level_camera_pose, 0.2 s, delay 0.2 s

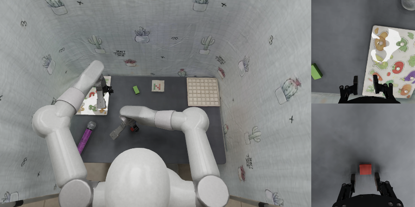R -126 1196 296, 0 100 1, -68 0 73, 39. L -291 1080 479, -1 100 0, -99 -1 -16, 31. Camera 1223, 1 93 36, 100 -1 0
R469799324500600501432500573039 L427770370499600500401499484031

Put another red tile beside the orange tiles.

R467800323500600501432500574039 L427770370500600500401500487030
